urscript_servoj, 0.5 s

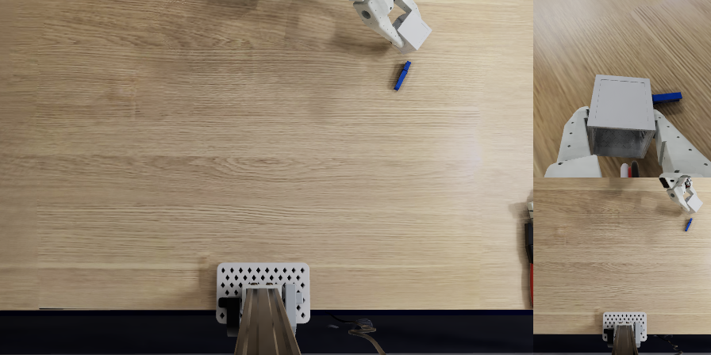R joints -51 -11 60 -9 98, 153 195 55, 49 59 -64, 80 -59 7, 39. Camera 492 -1 777, -16 1 -99, -3 100 1
servoj([-0.8822, -0.2003, 1.0427, -0.1522, 1.7065])
rq_move(170)

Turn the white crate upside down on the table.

servoj([-0.6326, -0.1630, 1.3119, -0.6030, 1.7111])
rq_move(255)
